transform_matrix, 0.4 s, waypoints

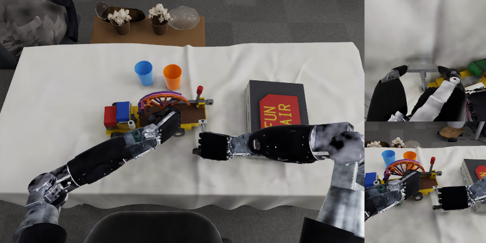R 350 -99 30, 35 30 -89, -5 95 30, 56, tips 29 -4 146, 17 76 143, 2 26 75, -14 30 76, -32 34 79. L 468 30 66, 85 7 -52, 7 -100 -2, 19, tips -16 28 139, -5 70 136, 6 33 70, 22 35 69, 39 39 69. Camera 112 -23 772, 42 0 -91, -1 -100 0
right matrix: -0.934 -0.052 0.353 0.350 0.059 0.953 0.296 -0.099 -0.352 0.298 -0.887 0.030; gripper: 0.056; thumb: 0.029 -0.004 0.146; index: 0.017 0.076 0.143; middle: 0.002 0.026 0.075; ring: -0.014 0.030 0.076; little: -0.032 0.034 0.079
left matrix: 0.516 0.071 0.853 0.468 0.022 -0.997 0.069 0.030 0.856 -0.017 -0.517 0.066; gripper: 0.019; thumb: -0.016 0.028 0.139; index: -0.005 0.070 0.136; middle: 0.006 0.033 0.070; ring: 0.022 0.035 0.069; little: 0.039 0.039 0.069

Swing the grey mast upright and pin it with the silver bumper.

right matrix: -0.934 -0.053 0.353 0.350 0.059 0.953 0.298 -0.099 -0.352 0.299 -0.887 0.030; gripper: 0.011; thumb: 0.029 -0.005 0.146
left matrix: 0.513 0.066 0.856 0.469 0.022 -0.998 0.064 0.024 0.858 -0.014 -0.513 0.089; gripper: 0.000
